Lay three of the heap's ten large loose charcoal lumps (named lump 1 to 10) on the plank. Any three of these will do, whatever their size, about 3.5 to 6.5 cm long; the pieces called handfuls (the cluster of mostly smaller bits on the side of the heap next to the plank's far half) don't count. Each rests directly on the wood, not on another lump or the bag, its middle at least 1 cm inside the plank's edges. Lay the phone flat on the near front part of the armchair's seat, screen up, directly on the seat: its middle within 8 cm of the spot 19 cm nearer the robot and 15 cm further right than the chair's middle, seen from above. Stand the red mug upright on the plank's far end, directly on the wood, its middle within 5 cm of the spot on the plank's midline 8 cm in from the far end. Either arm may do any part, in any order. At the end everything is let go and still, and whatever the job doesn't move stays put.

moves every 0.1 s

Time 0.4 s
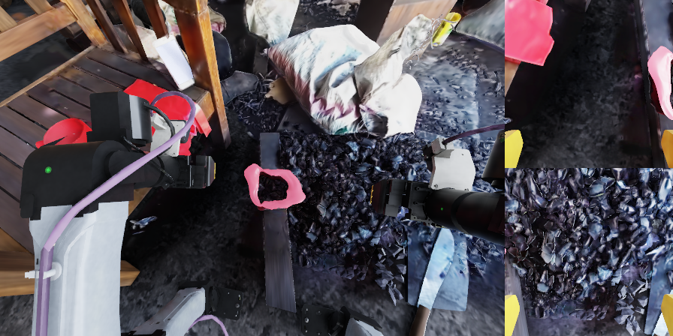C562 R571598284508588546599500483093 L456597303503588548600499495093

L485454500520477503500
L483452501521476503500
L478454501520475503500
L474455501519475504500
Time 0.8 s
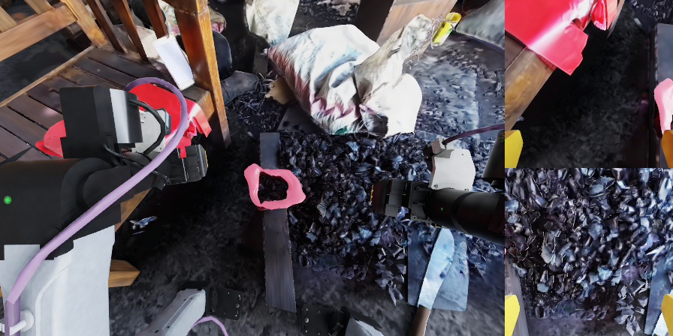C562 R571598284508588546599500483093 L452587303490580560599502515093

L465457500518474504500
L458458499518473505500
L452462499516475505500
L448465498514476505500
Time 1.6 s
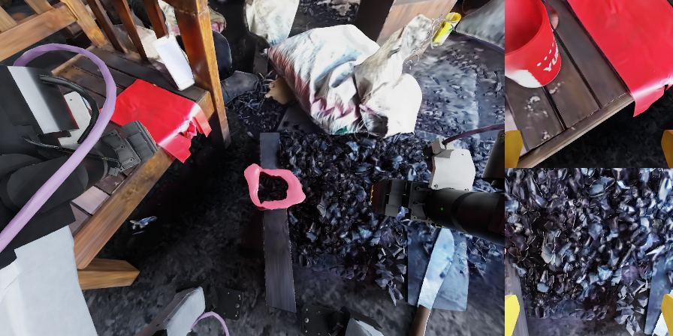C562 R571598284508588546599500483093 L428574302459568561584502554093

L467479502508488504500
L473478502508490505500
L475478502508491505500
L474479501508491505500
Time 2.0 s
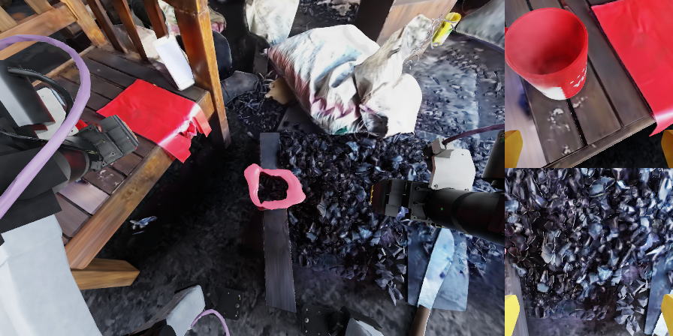C562 R571598284508588546599500483093 L420572302452565559578501562093

L476481501507491505500
L480481502506492505500
L482481502506493504500
L483482501506494504500
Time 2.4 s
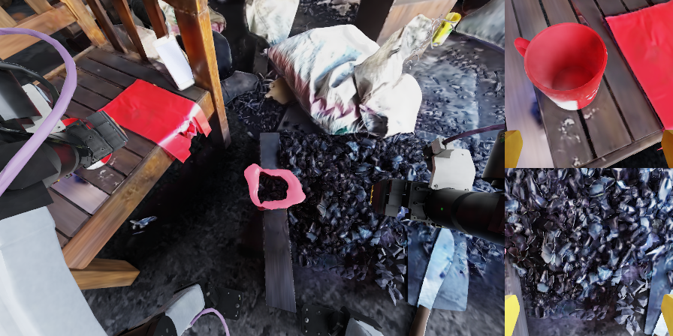C562 R571598284508588546599500483093 L416570303448564557575502566093

L483484500506494504500
L485484500506494504500
L485483501506494504500
L488484502505495504500
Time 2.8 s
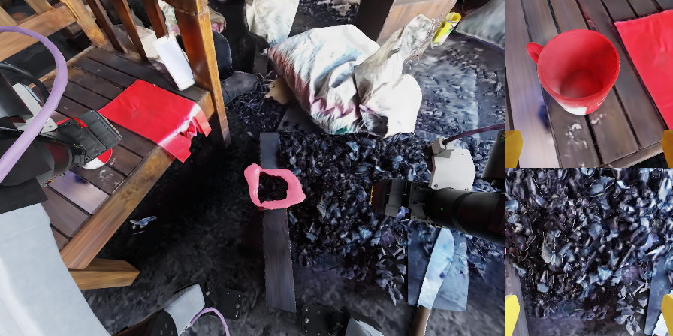C562 R571598284508588546599500483093 L413569302446563556573501568093

L490485501505496504500
L492486500505497504500
L492486500505497504500
L492486500505497504500
L493487500505497503500
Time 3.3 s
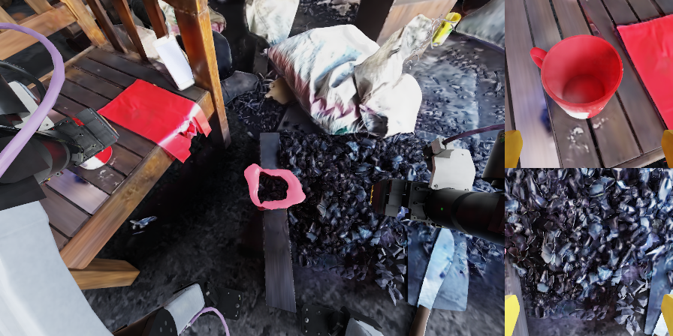C562 R571598284508588546599500483093 L412568303445562556572501569093

L494488500505497503500
L496490500503498502500
L498494500
L499497500
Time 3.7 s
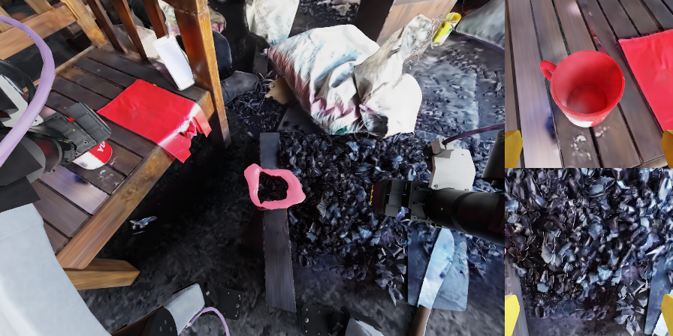C562 R571598284508588546599500483093 L411565303442558557571501571093

L499502500
L500504501
L500504501
L501503500
L501503500
L501503500
L501503500
L501503500
L501503500
L501502500
L501502500
L501502500
L501502500
L501502500
L501502500
L501513503499493500500
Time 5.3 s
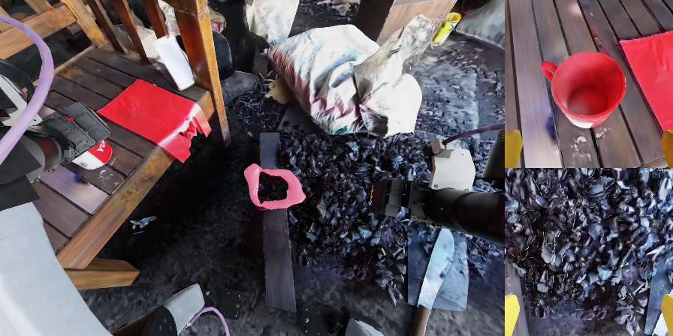C562 R571598284508588546599500483093 L410566303442559556570501572093

L500523505499485500500
L491529511500484500500
L480521513504486502500
L470513515506489504500
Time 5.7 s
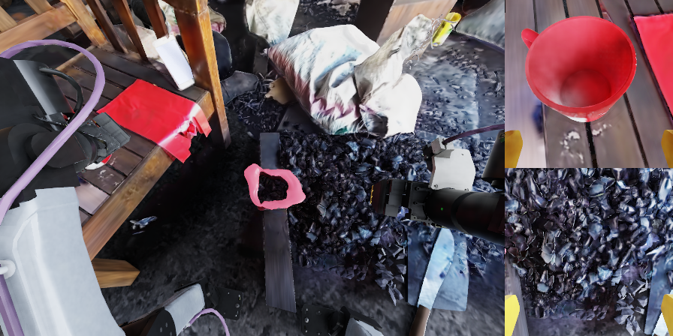C562 R571598284508588546599500483093 L409578306438564546562504578093

L469508516507493504500
L473505517506496504500
L481500514506498503500
L486500513505500503500
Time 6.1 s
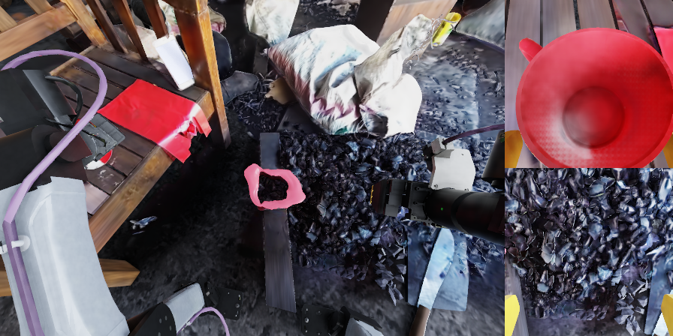C562 R571598284508588546599500483093 L402581309435562544557502582093

L487500512504501502500
L488502511503502502500
L489503511502502502500
L491504511501503501500
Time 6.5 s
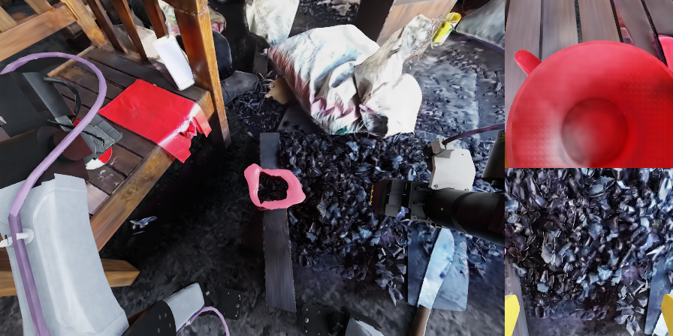C562 R571598284508588546599500483093 L399583311433560544556502583093

L491503511501503501500
L491503510501503501500
L492503510502503501500
L494502508502503501500
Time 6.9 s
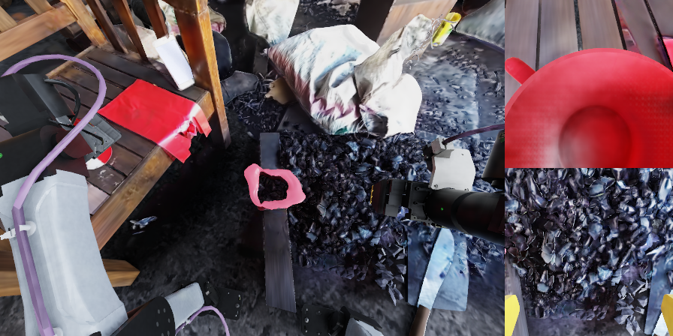C562 R571598284508588546599500483093 L397584312433560544556502583093

L496500508502503501500
L498499507501503501500
L498498506501503501500
L498498505
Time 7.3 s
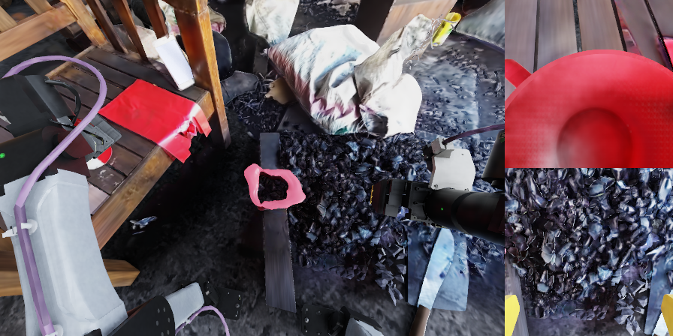C562 R571598284508588546599500483093 L397585313433560544556502583093

L498498505
L499498505
L499499503
L500500502
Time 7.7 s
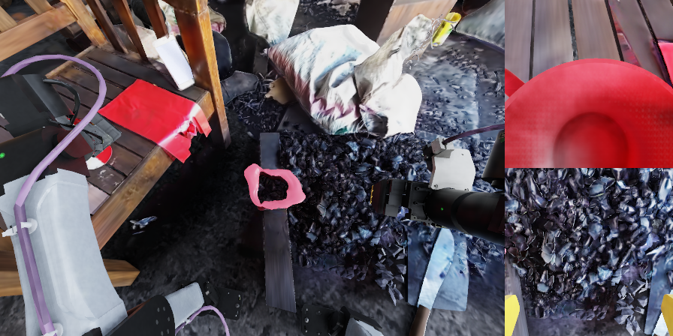C562 R571598284508588546599500483093 L397584314434559546558501581093

hold
hold
L500501499500499500494
L500501499500499500494
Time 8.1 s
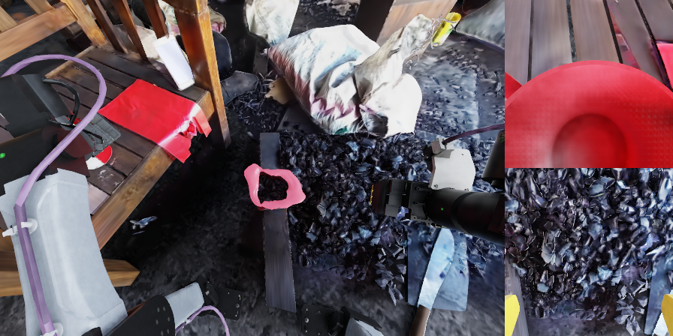C562 R571598284508588546599500483093 L397584314434559547558501581089

L500500499500499500487
L500499499500499500487
L500499499500499500487
L499500498500499500487
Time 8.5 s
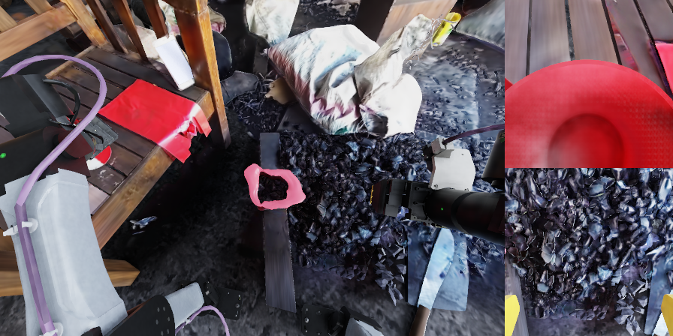C562 R571598284508588546599500483093 L397584315434559547559501581076

L499500498500499500487
L499500498500499500494
L499500498500499500494
L499500498500499500494
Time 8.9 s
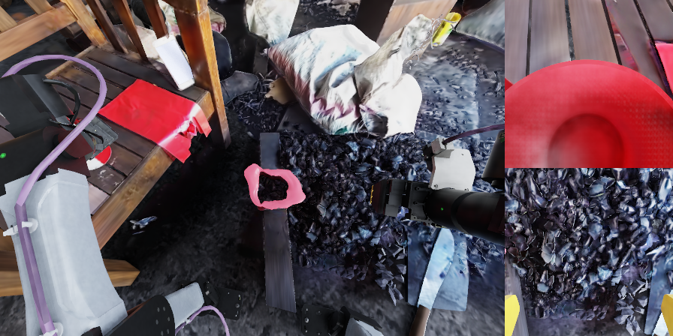C562 R571598284508588546599500483093 L397584315434559547559501581076

L499500498500499500504
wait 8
L501491496
L503482494
L507474492
L511467492500502501500
L524464493503506502500
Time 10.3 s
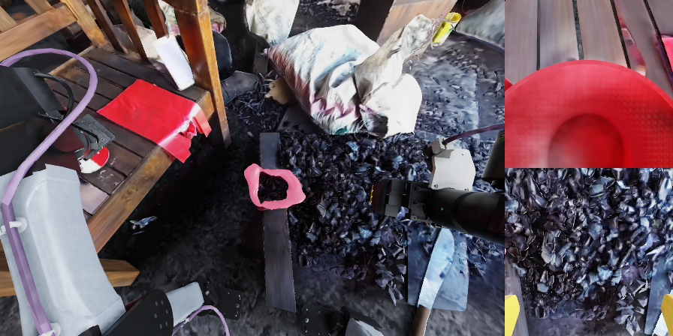C562 R571598284508588546599500483093 L398582312435563543557503582076

L537465494504511503500
L536471496504511502500
L544470497505514503500
L547468497507515503500
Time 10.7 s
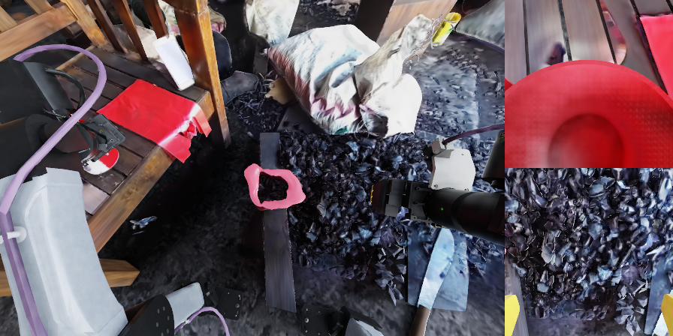C562 R571598284508588546599500483093 L407581311440566546564505577076

L550468498508517503500
L550472504508519502500
L548478510507520501500
L544484515506519501500
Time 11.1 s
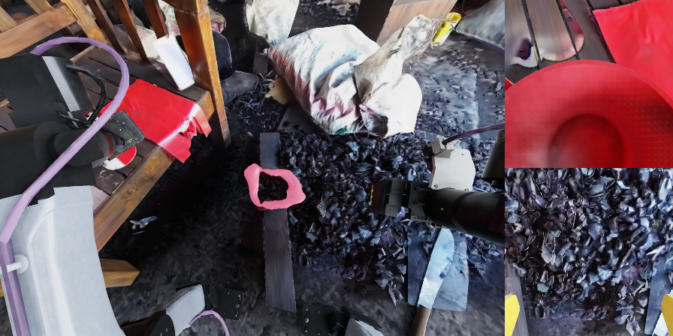C562 R571598284508588546599500483093 L420578312447564556575504566076

L546489519505521500500
L548490521505522500500
L545489520505522500500
L547487523506523500500
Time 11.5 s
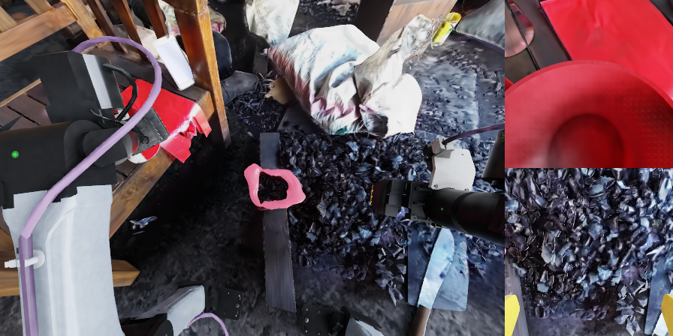C562 R571598284508588546599500483093 L432579317458566562585504553076

L548488525506523500500
L546488526506522499500
L548490529506523499500
L549490532507524499500
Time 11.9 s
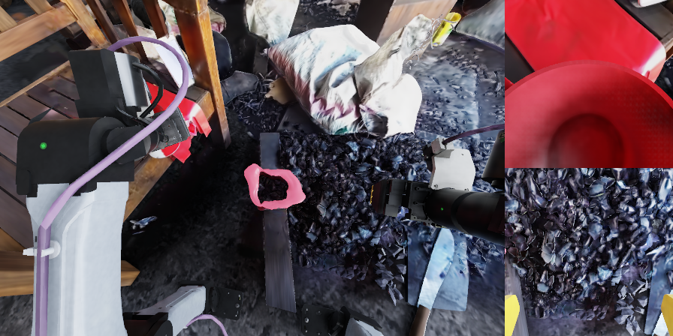C562 R571598284508588546599500483093 L444582321470569566592504538076

L548487531508523498500
L549487532509524498500
L549490533509524498500
L547489532510524498500
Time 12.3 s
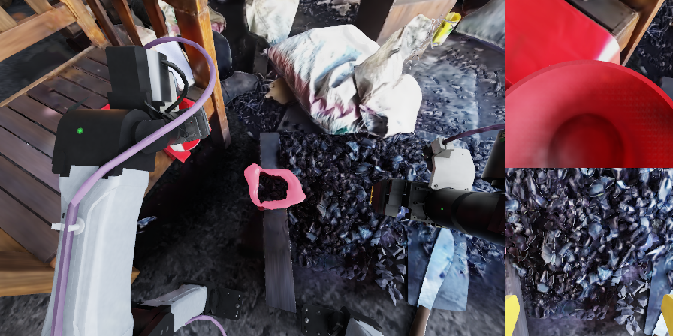C562 R571598284508588546599500483093 L455585327482570569598503522076

L548495532510524497500
L548500532509525497500
L547502531509525497500
L548504532509525496500
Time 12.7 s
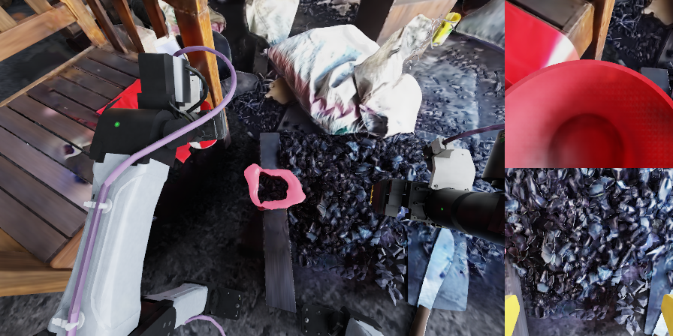C562 R571598284508588546599500483093 L464592332495572569600502505076

L548505532510525496500
L548505532511526496500
L549507532511526495500
L549507532511527495500
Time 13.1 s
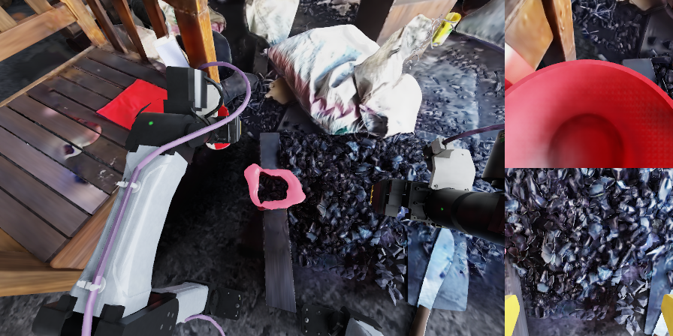C562 R571598284508588546599500483093 L472602338507574567599500490076

L549505532512527495500
L550505532512527494500
L552505531512528494500
L552505530512528494500
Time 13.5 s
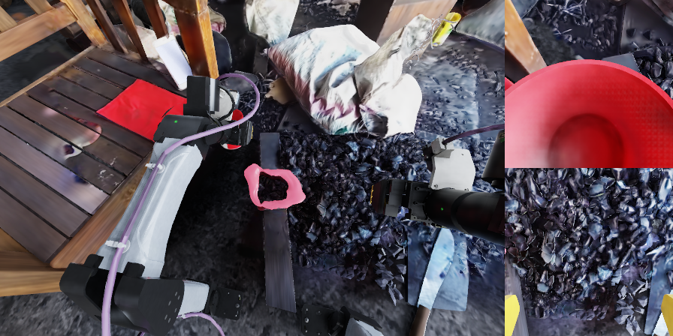C562 R571598284508588546599500483093 L480613345520575564596497473076

L553505529512528494500
L553506528511528494500
L552506527511528493500
L552507526511528493500
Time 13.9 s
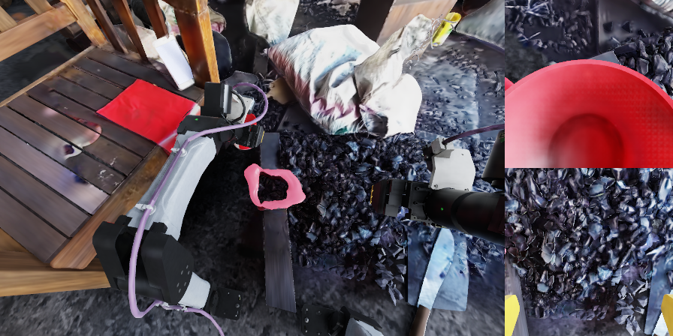C562 R571598284508588546599500483093 L488624351532576557590495457076

L553505526512528492500
L553501526512527492500
L552500525513526492500
L550499525514525491500
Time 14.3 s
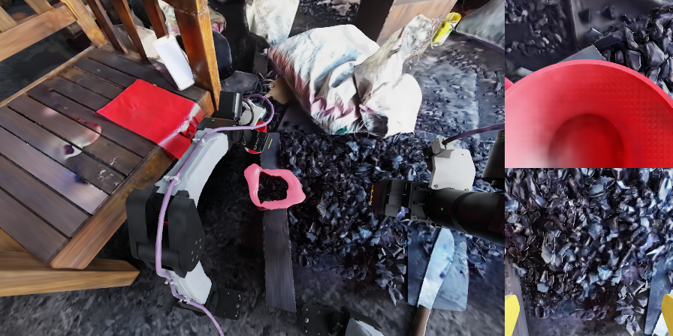C562 R571598284508588546599500483093 L496638355541577549582491444076

L545492523515523491500
L540493521515520491500
L537492519515517491500
L535492517514515491500
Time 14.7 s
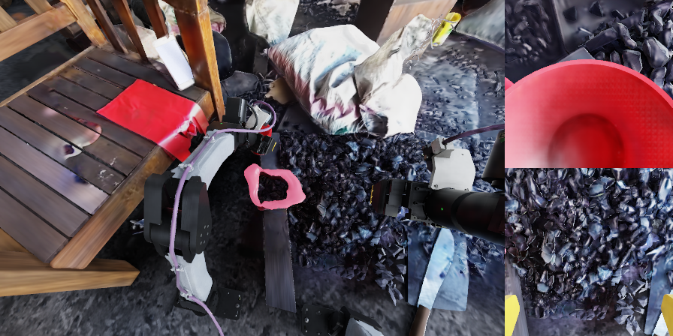C562 R571598284508588546599500483093 L500645359547575546577491437076

L532489513513514492500
L530493509511513492500
L528496506510512493500
L527498505509511493500
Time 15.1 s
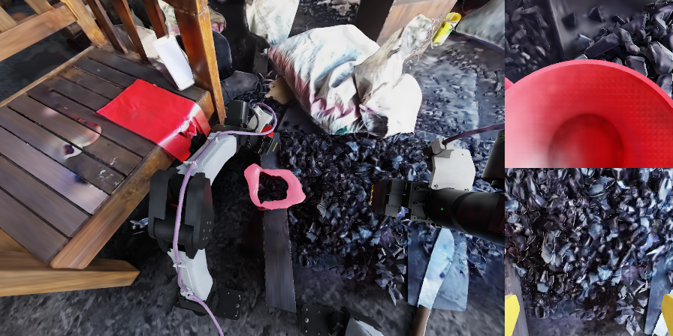C562 R571598284508588546599500483093 L502648360548573548576493435076

L527498504508511493500
L527495505508511493500
L527493505508511493500
L526492505509511493500
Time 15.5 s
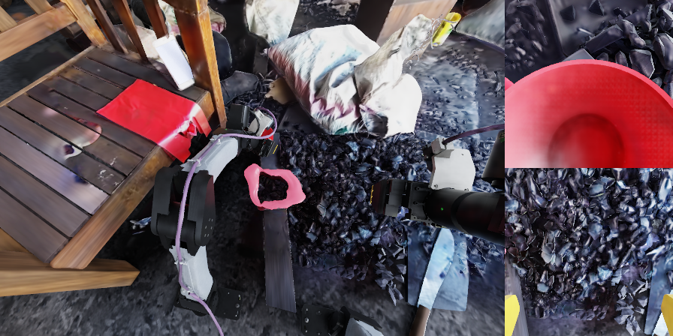C562 R571598284508588546599500483093 L502652361548574548575493435076

L526493504508511493500
L526493504508511493500
L526490504508511493500
L526488503508511493500
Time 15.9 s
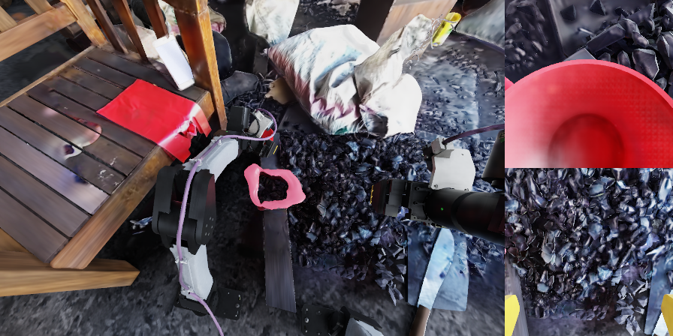C562 R571598284508588546599500483093 L502654361549573548575493435076

L526489502507511493500
L526488501507511493500
L526488501507511493500
L523488501506510494500
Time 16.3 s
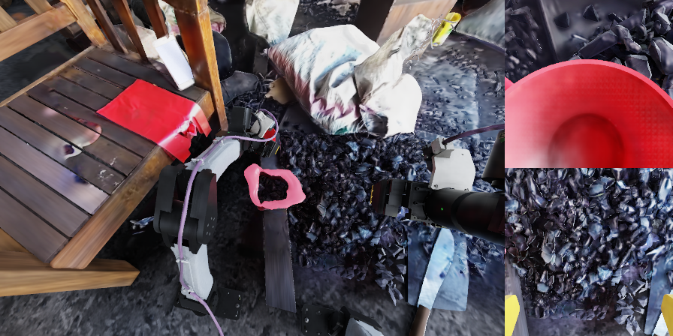C562 R571598284508588546599500483093 L505653361552570548572494431076

L517489501505507495500
L509491501503504496500
L503493502502502498500
L500496501
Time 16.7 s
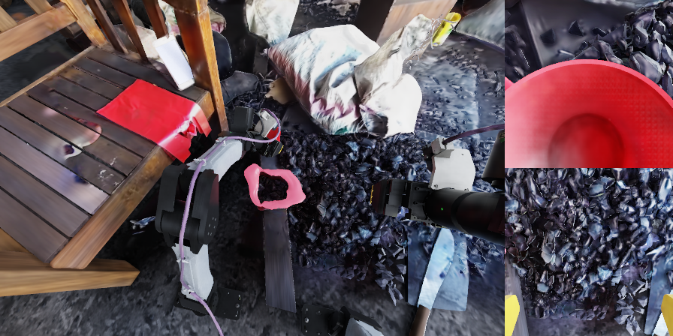C562 R571598284508588546599500483093 L509651361557567547568493427076

L499497501
L499498501
L499498501
L499498501
L499498501
L499498501
L499498501
L499498501
L499498501
L500498501
L500498501
L499498501
L499498501
hold
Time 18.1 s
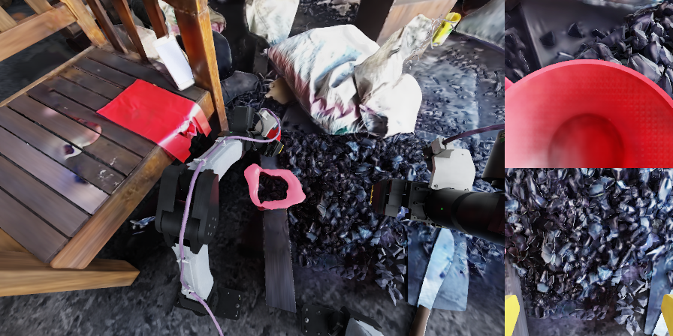C562 R571598284508588546599500483093 L509651362558566548568493427076

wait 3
L499503499
L499506500
L499508500
L499511500
L499514500
L499516500
L500519499
L500521499
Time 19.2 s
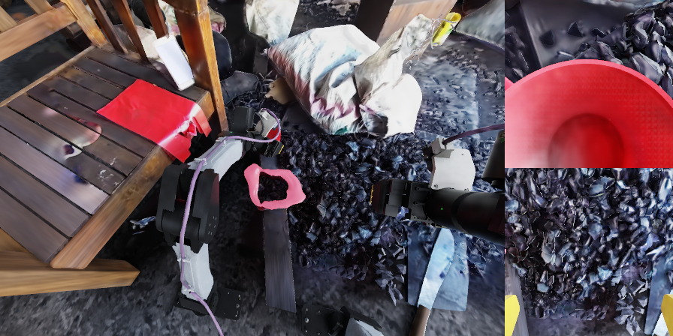C562 R571598284508588546599500483093 L509652362558567547568493427076

L499522499
L498523498
L498522497
L499520497
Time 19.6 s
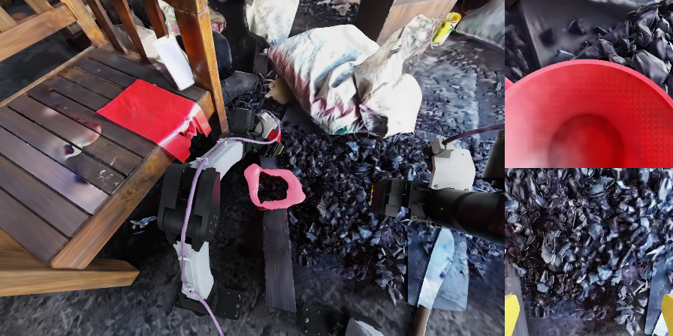C562 R571598284508588546599500483093 L509654362558566548568494427076

L499517497
L499515497
L499516497
L498516497
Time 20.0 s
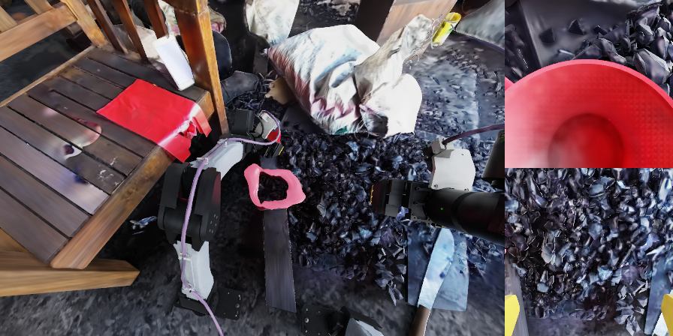C562 R571598284508588546599500483093 L509654362558566548568494427076

L498514497
L498514497
L500500500500500500500
hold
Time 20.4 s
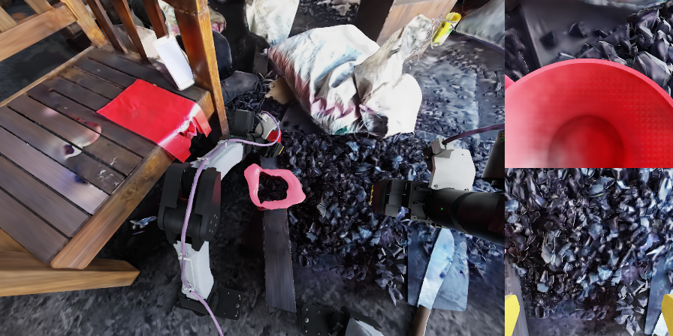C562 R571598284508588546599500483093 L509654363558565549568495427076

hold
hold
L500501500500500500515
L500501500500500500515
L500501499499500500510
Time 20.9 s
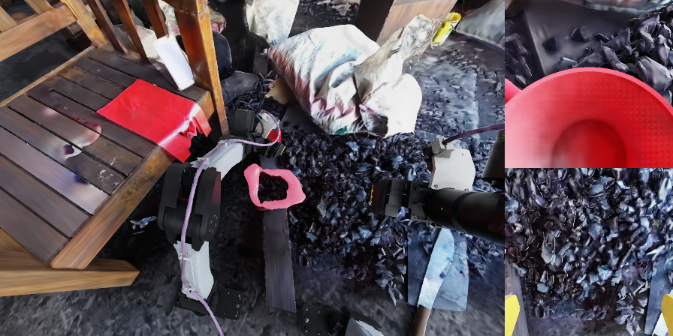C562 R571598284508588546599500483093 L510653364559563551568496427090

L499504497
L499504496
L499504496
L492496490
L485488483
L479472477
L473454473
